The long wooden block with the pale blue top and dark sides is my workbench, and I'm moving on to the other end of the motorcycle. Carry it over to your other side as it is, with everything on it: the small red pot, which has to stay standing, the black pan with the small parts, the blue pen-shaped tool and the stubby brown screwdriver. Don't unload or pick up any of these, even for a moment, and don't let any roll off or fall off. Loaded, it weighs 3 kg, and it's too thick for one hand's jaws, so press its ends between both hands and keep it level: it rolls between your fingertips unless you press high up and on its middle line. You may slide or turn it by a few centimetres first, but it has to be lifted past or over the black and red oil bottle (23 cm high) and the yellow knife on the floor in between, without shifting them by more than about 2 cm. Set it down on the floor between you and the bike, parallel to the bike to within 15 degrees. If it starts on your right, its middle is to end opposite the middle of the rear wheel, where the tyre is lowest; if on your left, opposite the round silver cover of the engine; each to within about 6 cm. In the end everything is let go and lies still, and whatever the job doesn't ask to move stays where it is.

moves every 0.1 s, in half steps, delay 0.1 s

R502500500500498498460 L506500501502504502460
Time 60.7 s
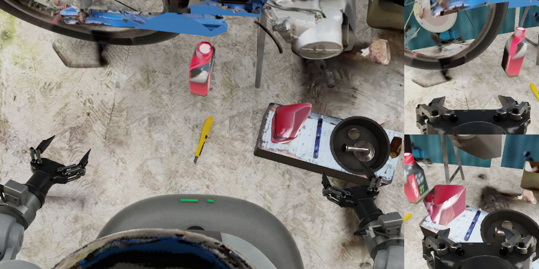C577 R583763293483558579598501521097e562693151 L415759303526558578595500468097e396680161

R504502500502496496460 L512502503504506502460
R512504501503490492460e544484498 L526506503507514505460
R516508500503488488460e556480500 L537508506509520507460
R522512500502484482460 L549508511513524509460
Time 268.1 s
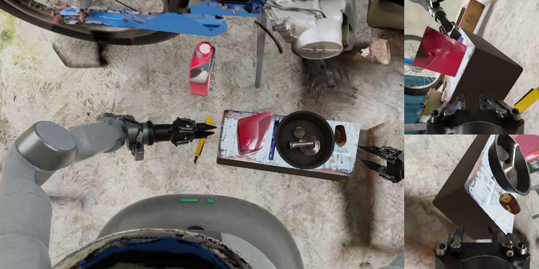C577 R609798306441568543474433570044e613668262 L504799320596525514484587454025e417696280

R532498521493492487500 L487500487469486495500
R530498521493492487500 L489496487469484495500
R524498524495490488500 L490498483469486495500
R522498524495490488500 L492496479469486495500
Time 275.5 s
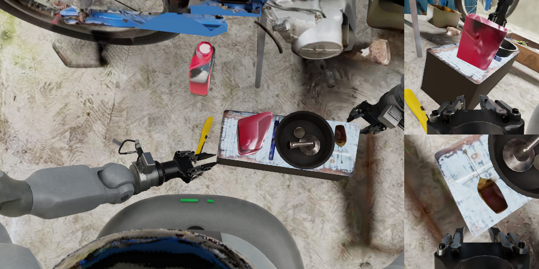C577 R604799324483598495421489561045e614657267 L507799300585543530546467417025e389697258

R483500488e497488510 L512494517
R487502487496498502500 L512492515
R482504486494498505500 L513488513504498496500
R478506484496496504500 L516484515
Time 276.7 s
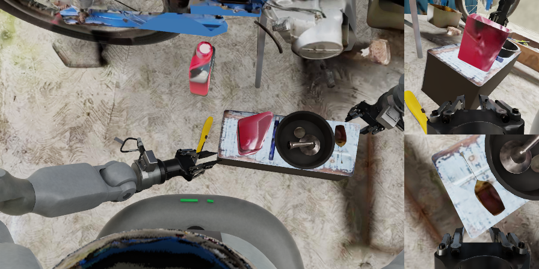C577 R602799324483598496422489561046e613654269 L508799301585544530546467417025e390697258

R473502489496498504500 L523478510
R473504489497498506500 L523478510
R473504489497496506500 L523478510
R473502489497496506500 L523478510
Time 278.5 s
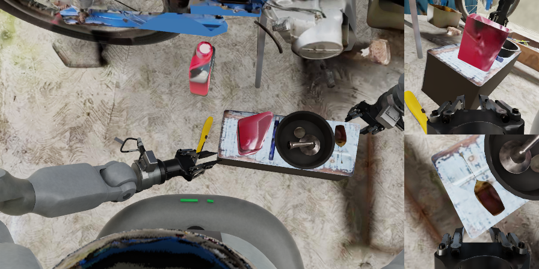C577 R602799324483598496422489561046e613654269 L508799301585544530546468417025e390697258

R398482500498494520490 L585416504506506479500
R400480500498494520490e490486517 L585414504506506479500
R400478502498494522490e490484517 L583412504506506479500
R396482502498494522490 L579410504506506479500
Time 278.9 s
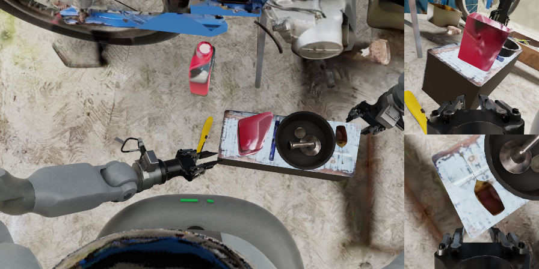C577 R603798324484599495422491561046e613652270 L508799301584545530546468418025e390697258

R392482503500496522490 L573410507506506477500
R386482501500496522490 L567412507506506477500
R385482495498498522490 L565412508508508477500
R385484493498498522490 L563412510508510477500
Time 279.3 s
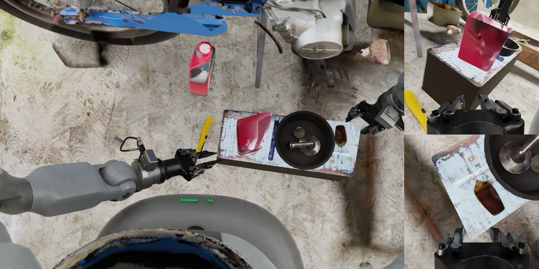C577 R602797324484599496422490562045e613651270 L507798301584545529546468417025e389696259

R383484496498498522490 L563414510508510477500
R387488497498498522490 L567418509508508477500
R389490499498498522490 L571420509506508477500
R391492499498496522490e486496520 L573422509506506477500
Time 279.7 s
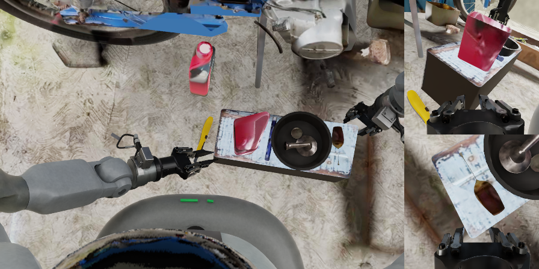C577 R600797323484599496423491563045e614650269 L505798302585545527544467416025e388695259

R394496501500496522490e484498522 L577426506508506477500
R396498502500494522490 L575432505508506479500
R400498502498494520490 L573436503506504479500
R416498500498494518490 L560444502504504481500
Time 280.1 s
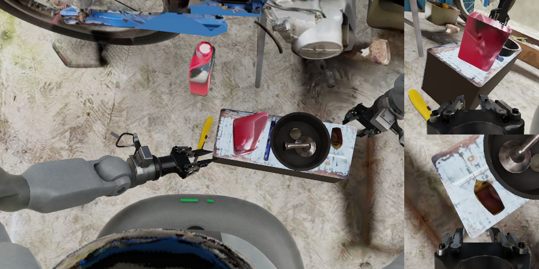C577 R600798322484599496424490564045e613650270 L504799302585545527544468416025e388695259

R426496501500496516490 L550452501504504483500
R434496501499496514490 L542458502505504487500
R434496501499496514490 L542458502503502488500
R440498500499496514490 L538462502503502490500
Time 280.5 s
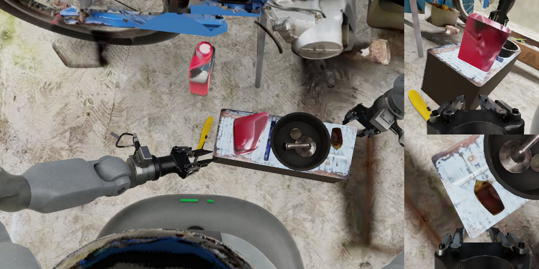C577 R600798322484599496424491564044e613650271 L505799302586544527543468416025e389695259

R448498499499496512490 L532466503503502490500
R452498499499496512490 L528470503503502490500
R458498498497496510490 L524472504503502492500
R464500498497498508504e487496515 L521476506501500494500
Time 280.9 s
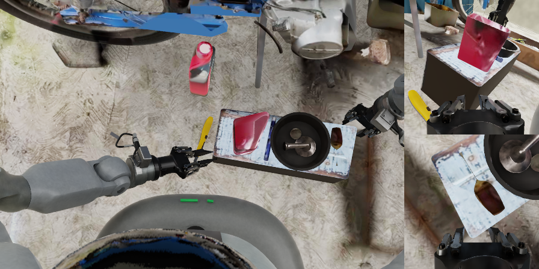C577 R600798322484599496424490564044e613650271 L504799302586544527543468416024e389696259

R467500495499498506500 L517480506
R469500495499496506490 L515482505
R469500495499496506490 L515482505
R467498495499498508504 L515482505
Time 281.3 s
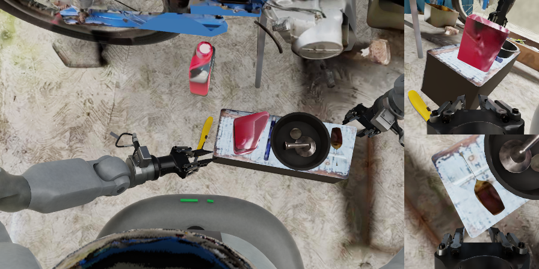C577 R600799322484599496424490564044e612650272 L504799302586543527543467416023e389696259

R467498495499498508500 L517482506
R469500495499498506500 L517482506
R469500495499498506500 L515482505
R467498495499498506500 L515482505
R467498495499498506500 L517482506
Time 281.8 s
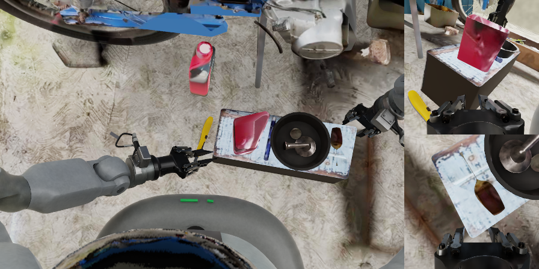C577 R600799322483599496424490564044e612650272 L504799302586543527543467416023e389696259

R467500495499498508500 L517482506
R467500495497498508500 L515482505
R467498495497498508500 L515482505
R468500497499498506500 L517482506
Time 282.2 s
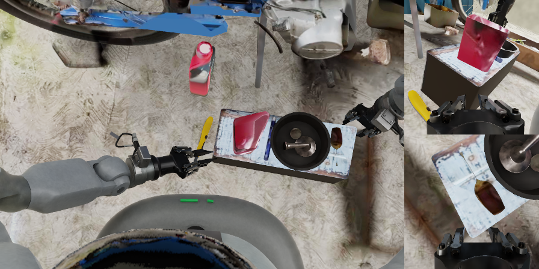C577 R600799322483598496424490564044e612650272 L504799302586543527543467416023e389696259

R467500495499496506500 L517482506
R467500495499496506500 L515482505
R445498495499496512500 L540470502503502492500
R421496494498496516500 L566456497503504488500
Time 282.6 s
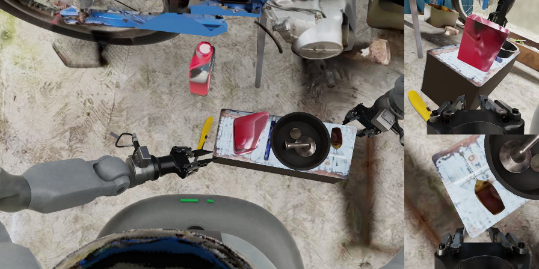C577 R600799322483598496424490564044e612650272 L504799302586543527543467416023e389696259

R413494495498496518500 L572446499503504486500
R405490497498496520500 L583438502504504483500
R405484499498496520500 L583430502504506481500
R405480499498496520500 L585422504504506481500
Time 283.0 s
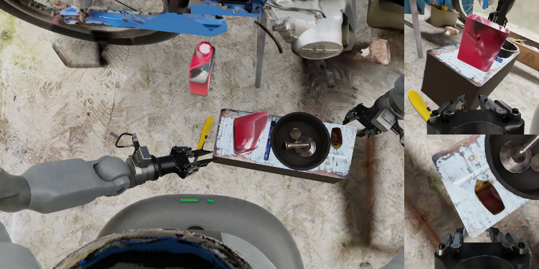C577 R600799322483599496424490564043e612650272 L504799302586543527543467416023e388695259

R406476501498496520500 L583420504504506481500
R404474506500496520500 L583416502506504479500
R402474506500496520500 L579412502506504479500
R402474504500496522500 L576408500506506479500
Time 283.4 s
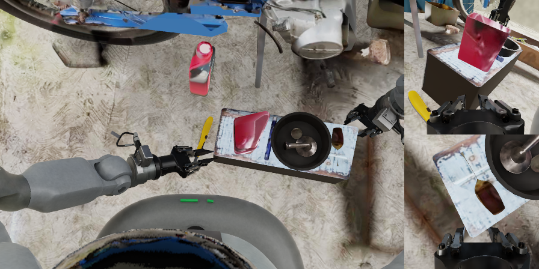C577 R601797322484599496424490564043e613648271 L505798302585545527544468416023e388695260

R400474502498496522500 L575406503506508479500
R400474504498496522500e488484517 L573404507508508477500
R396474504496496522500e486484520 L569406507508508477500
R392476505496496522500 L565406506506508477500
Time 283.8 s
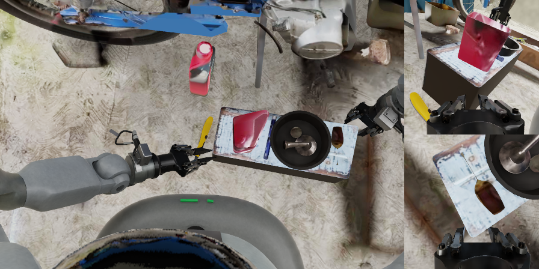C577 R600794322483598496424490565043e613646271 L504796303585546526543468416023e387693260

R388476505496496522500 L561408508506508477500
R386476507496496522500 L561410510506508477500
R384476510496496522500 L557412510506510479500
R382476510496496524500 L556414513506510479500
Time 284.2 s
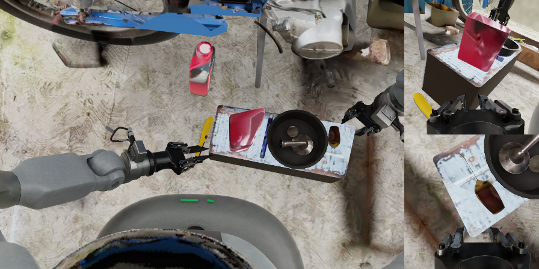C577 R597793322482598494425491566043e612645272 L501795304585546525542467415023e385691260

R381478512496496524500 L556416515506508479500
R381478514496496524500 L556420513506508479500
R379480516498498524500 L554422515506508479500
R377480516498498524500 L554424517506508479500
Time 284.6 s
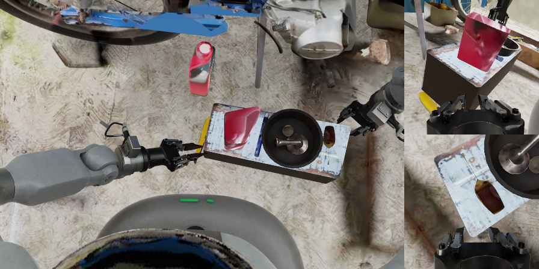C577 R593793321480598491426491567043e611645274 L497794305586546523540467415023e383689261

R377478516498496524500 L554424515506508479500
R375478519500496524500 L554424515508508479500
R375476521500498524500 L554426515508508479500
R377478516500498522500 L554426513506506479500
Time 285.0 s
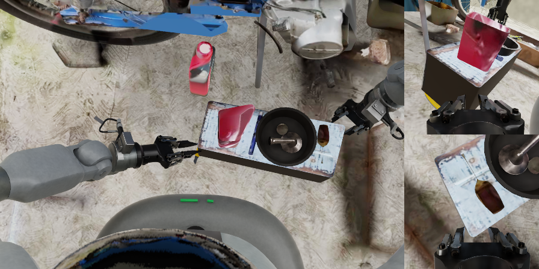C577 R590793322478597490427491567043e610646275 L493794307586547521539467414023e382688261

R375478517500496522500 L554424513506506479500
R500500500500500500500 L500500500500500500500
R500500500500500500500 L500500500500500500500
R504502502 L500496500
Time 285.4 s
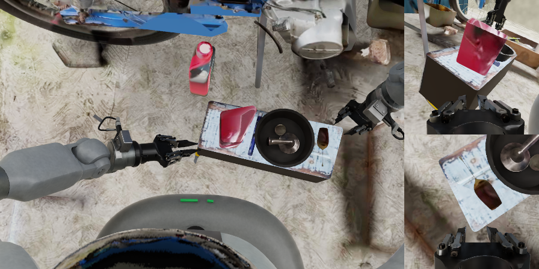C577 R592794322480597490427492568038e610646275 L493793307587545520538467414020e382688261

R510502503 L500496502
L502496502
L502496502
L500496502
R498504500500500500514 L496498500502500500514
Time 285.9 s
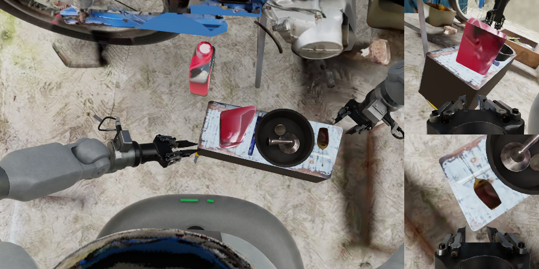C577 R592794322481598490427493568038e610647275 L493793307587545520537466414019e382688261

R496506502500500502507 L492500499502500500506
R496516502503500506500 L492506499502498502500
R496522502505500508500 L494512497502496502500
R500522500505500506500 L498512496
